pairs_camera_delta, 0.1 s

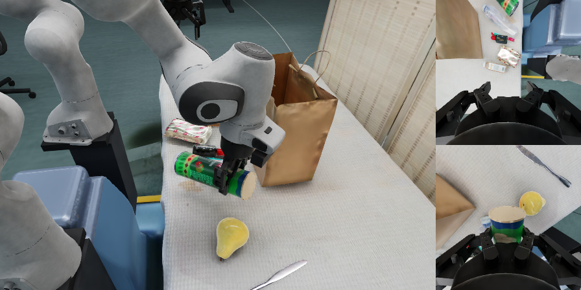R 33 86 701, -8 74 66, -55 52 -65, 63. L -109 -315 853, 0 76 65, -99 10 -12, 85. Camera 636, 0 -76 -65

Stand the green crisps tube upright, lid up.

R: position x=-4 y=-28 z=-24 rotation rx=-10.1 ry=+9.1 rz=-6.0 grip=-40
